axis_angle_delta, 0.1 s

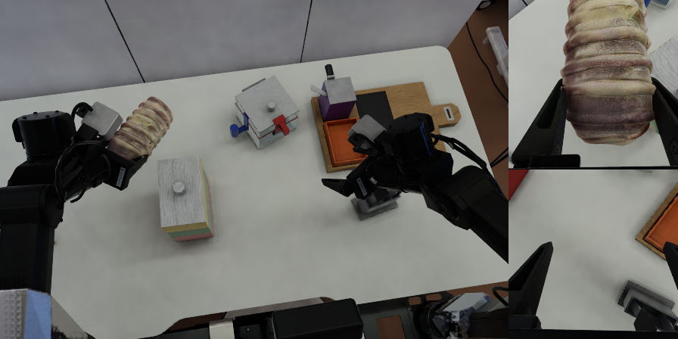R 306 -139 187, 45 49 -74, 59 -79 -16, 97. L 375 248 238, 55 -40 -73, -61 -79 -3, 66. Camera 71 65 922, 32 -5 -95, -15 -99 0

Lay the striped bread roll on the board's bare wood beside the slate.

right position: -1.1 0.8 0.3; rotation: 0.42 -0.50 0.75 6.0; gripper: 9.7
left position: -2.0 -3.3 0.2; rotation: 0.00 0.00 -1.00 7.5; gripper: 4.5
